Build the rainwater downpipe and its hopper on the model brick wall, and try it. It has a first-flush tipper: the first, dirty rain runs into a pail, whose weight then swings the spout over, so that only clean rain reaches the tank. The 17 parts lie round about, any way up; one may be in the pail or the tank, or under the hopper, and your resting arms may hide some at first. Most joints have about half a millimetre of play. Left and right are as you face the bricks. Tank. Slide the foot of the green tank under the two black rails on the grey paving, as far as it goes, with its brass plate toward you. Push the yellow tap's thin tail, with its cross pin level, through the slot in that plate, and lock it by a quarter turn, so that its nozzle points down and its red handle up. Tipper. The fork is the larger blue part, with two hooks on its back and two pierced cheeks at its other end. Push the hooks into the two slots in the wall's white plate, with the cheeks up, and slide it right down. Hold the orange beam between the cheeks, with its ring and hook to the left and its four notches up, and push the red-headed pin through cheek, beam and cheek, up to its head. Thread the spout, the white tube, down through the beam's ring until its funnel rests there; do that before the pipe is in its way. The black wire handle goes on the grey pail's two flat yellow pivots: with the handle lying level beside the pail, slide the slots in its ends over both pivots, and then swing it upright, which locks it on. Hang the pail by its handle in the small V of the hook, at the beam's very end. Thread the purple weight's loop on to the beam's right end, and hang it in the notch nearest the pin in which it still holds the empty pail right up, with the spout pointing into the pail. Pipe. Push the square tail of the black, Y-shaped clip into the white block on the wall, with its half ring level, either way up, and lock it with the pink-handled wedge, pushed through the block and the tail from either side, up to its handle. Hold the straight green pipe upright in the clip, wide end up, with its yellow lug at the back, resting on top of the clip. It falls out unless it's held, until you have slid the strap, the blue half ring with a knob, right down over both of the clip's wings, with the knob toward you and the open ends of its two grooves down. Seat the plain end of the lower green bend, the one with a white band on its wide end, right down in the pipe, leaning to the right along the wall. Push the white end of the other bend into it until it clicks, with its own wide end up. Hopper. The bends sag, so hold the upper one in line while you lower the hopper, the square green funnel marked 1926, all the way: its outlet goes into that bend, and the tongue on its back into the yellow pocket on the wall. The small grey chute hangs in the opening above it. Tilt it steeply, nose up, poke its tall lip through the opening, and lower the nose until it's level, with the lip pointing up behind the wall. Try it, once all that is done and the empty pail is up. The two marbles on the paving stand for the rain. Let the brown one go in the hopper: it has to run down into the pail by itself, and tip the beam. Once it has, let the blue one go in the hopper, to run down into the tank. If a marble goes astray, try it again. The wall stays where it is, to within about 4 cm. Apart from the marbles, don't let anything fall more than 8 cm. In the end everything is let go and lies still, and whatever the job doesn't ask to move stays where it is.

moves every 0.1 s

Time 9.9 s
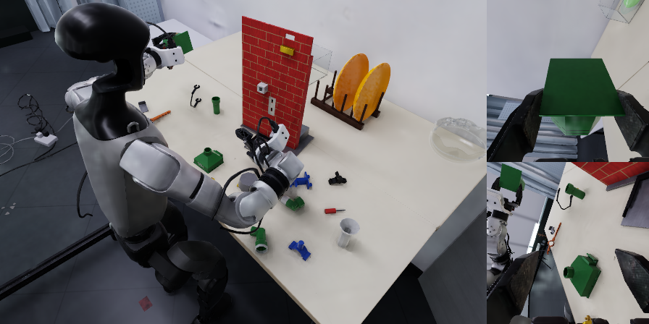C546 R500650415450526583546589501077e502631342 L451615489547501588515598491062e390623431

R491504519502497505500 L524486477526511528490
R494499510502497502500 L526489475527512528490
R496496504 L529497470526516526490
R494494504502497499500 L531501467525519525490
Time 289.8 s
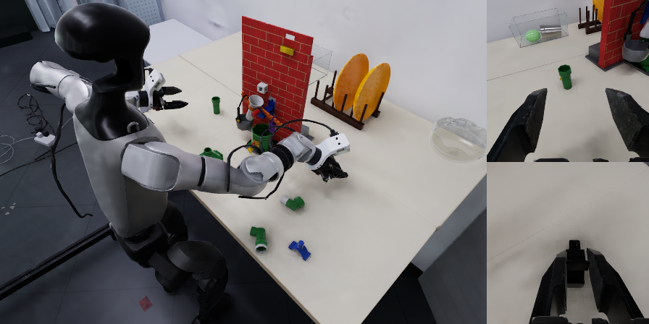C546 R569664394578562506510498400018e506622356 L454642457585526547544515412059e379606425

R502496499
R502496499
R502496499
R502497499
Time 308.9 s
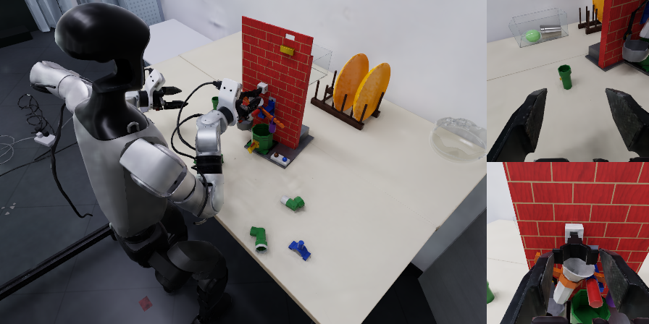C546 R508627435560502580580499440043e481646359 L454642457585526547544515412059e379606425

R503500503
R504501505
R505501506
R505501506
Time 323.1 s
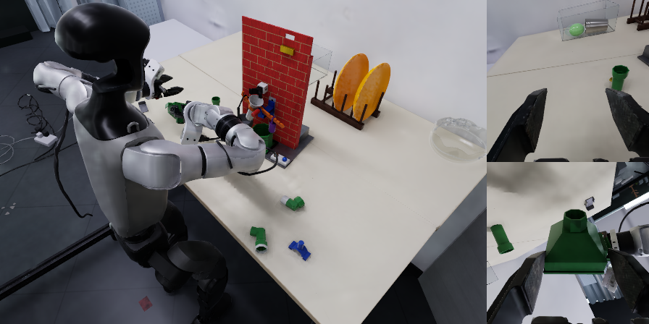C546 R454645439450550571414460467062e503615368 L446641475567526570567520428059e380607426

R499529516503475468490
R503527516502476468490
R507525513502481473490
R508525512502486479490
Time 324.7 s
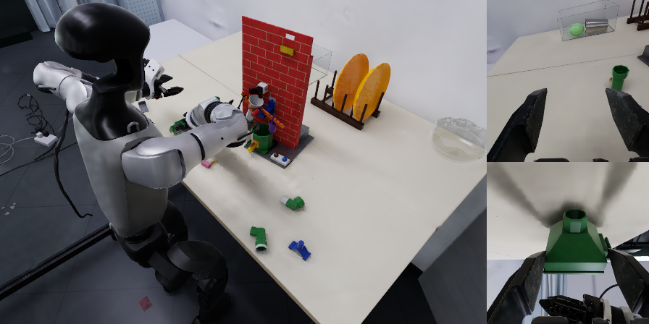C546 R454662445453569555423498436062e493609381 L446641475567526570567520428059e380607426

R502500502
hold
hold
hold
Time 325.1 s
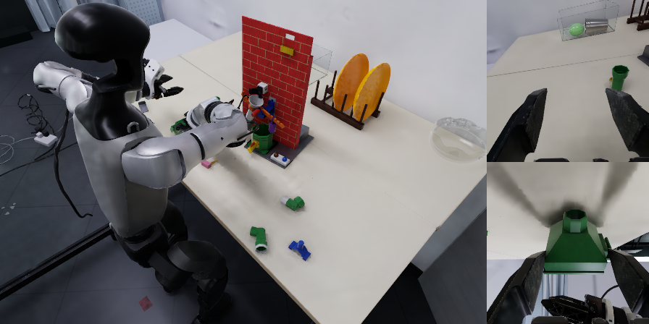C546 R454662445454569555422498437062e493609382 L446641475567526570567520428059e380607426

hold
R499500500500499500518
R499500500500499500518
R499500500501500500514
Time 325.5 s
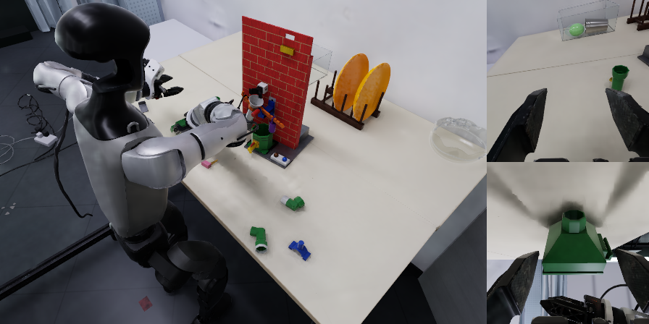C546 R454663445453570555423498436077e493609382 L446641475567526570567520428059e380607426

hold
hold
hold
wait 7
R505492495
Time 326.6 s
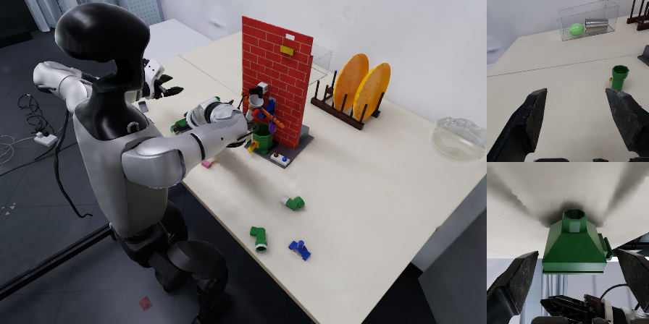C546 R454662445454569556423499437078e494609381 L446641475567526570567520428059e380607426

R509484490
R506475487500500504500
R499470487500500508500
R485464492502504519500
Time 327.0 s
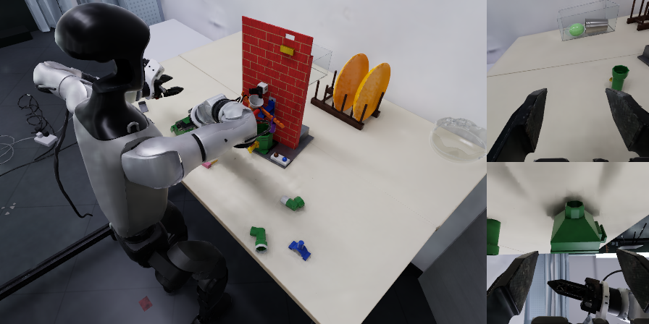C546 R458655441452566557421495439078e499606376 L446641475567526570567520428059e380607426

R472459497505506528500
R466453501506509536500
R468448503507511538500e505517489
R478446504506513540482
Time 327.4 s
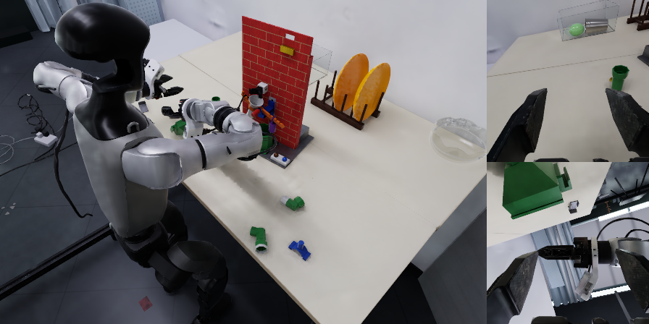C546 R448640441438540567422466447074e502611371 L446641475567526570567520428059e380607426

R487446503505514540482
R502447503503515540490
R511447502501516539500
R522451501500516539500 L509499492498505500500
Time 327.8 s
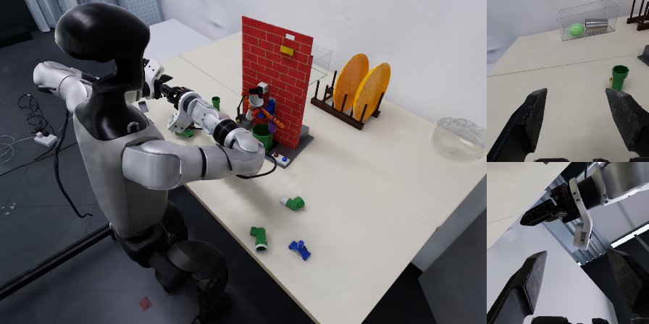C546 R450625442441510580437433462060e503618365 L447641475567526569566520428059e380606426

R526455499499515540500 L517499483496510500500
R535461497498515540500 L531498469493517501500
R541466494497514539500 L540497459490522501500
R547472491497514539500 L546496452488526501500
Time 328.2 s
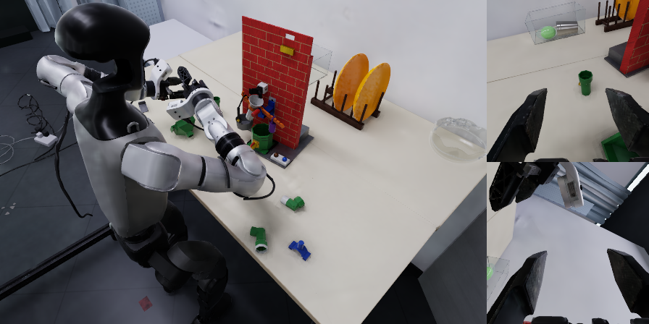C546 R464614441460490591468408476060e504625357 L458639465580531551549515414059e383604429

R549477489497514539500 L546498450487527501500
R552484484498513539500 L541501446488529504486
R554489481498513539500 L535506442488530507486
R555495476499513539500 L526508437492532511492
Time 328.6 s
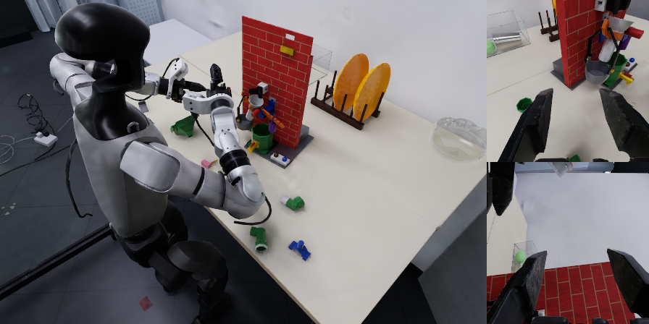C546 R484612436485483597510402484060e503630346 L475635447593535515514506401046e389605434

R555498473500513539500 L521505433495535513500
R555503468501513538500 L515505438505535514500
R553506465502512537500 L513505444512535513500
R550510461503513535500e480513466 L512508459521532510500
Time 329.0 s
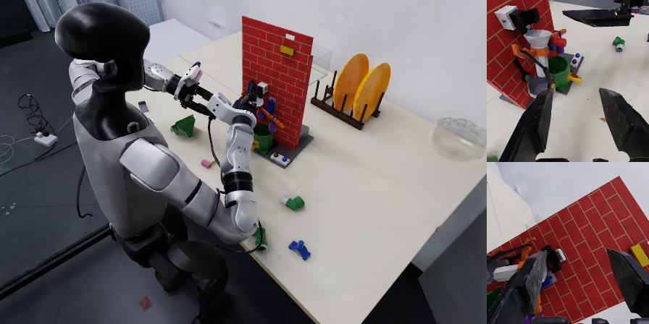C546 R503616426509485598546413483060e499634335 L483633428588544482475510404046e397609439

R546512459504513533500e478511468 L514508471526529507500
R541514455505513531500 L516510482530526503500
R537516453504513530500 L519508487532525500500
R532518449504514528500 L518510489531526499500
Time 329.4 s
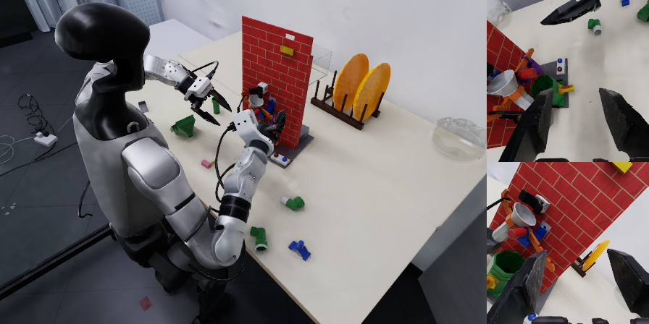C546 R520625410533493594573438470060e491637323 L489633418577555468443538428046e410611443

R527519447503514527500 L518511490531527499500
R520522445502514527500 L514515488529530500500
R515522444501514526500 L511517486528532502500
R506522446500513525500 L502523486525533506500
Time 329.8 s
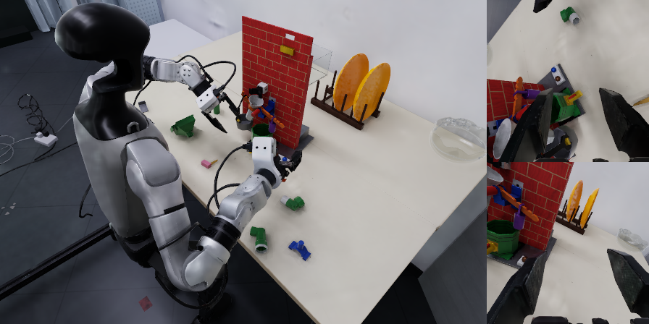C546 R529637387553511584582468453060e479635310 L494638412562569462422557475046e423611444

R500520449499511523500 L496526487523533509500
R496515462499508518500 L488529491521533514500
R495510472499506513500 L484530493520534516500
R495504487500503507500 L476530500519532519500
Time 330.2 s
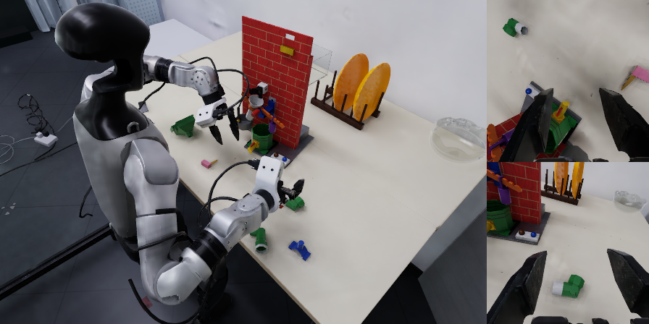C546 R529643374558524578582483445060e471631304 L491647408537584461412546516046e431610442

R496501495501501503500 L471529505518531522500
R496500500 L469525509517529523500
R496501500 L469522511515527522500
R497501500 L475517511512520517500
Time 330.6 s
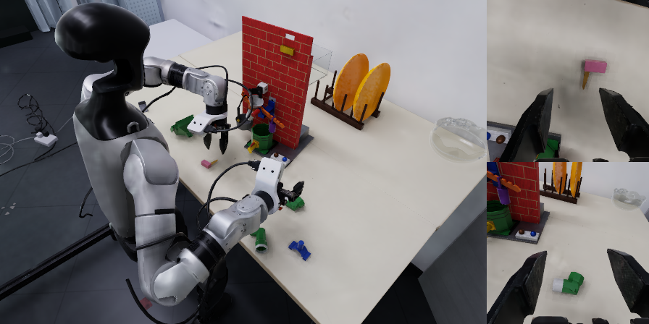C546 R529643373558525577581485444060e470631303 L479659410496596473418512555046e440610439

R497501500 L481512509509516513500
R497501500 L491504505506509507500e510490496
R497500501 L498500502503505502500e507489498
R498500501 L501498499
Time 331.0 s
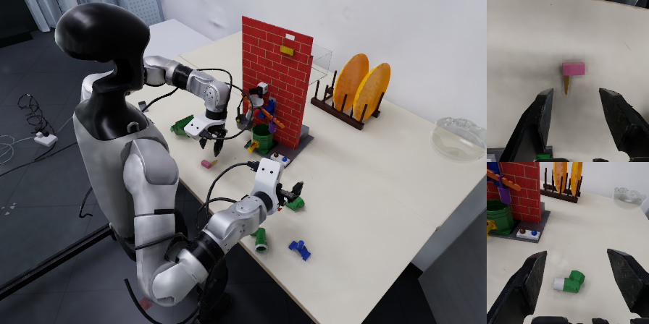C546 R529643373558525578581485444060e470631303 L475661412484597480423501564046e442609438

L501499499
L502497499
L503496499
L502497499
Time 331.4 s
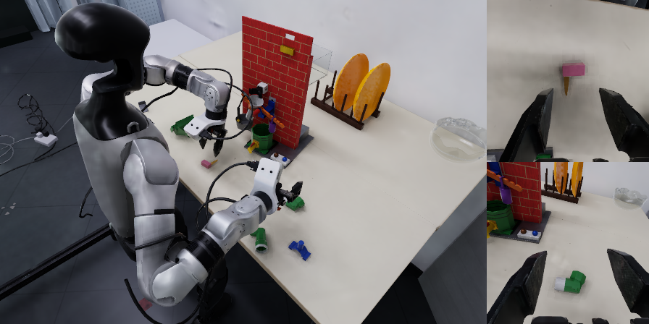C546 R528643373558525578582485444060e470631303 L475661412484597480423501564046e442609438

L502499499
L501499499
hold
hold
